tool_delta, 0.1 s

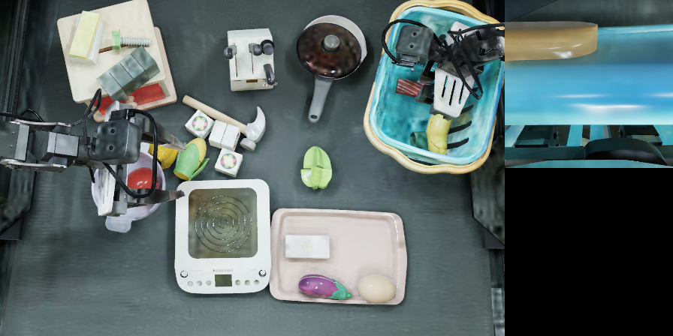R 289 823 331, -26 96 9, -30 1 -95, 25. L -114 707 161, 84 55 -2, 1 2 100, 61. Camera 851, -1 97 23, 100 1 0

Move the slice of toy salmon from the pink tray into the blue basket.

R509505505498503502495 L500500500500500500500
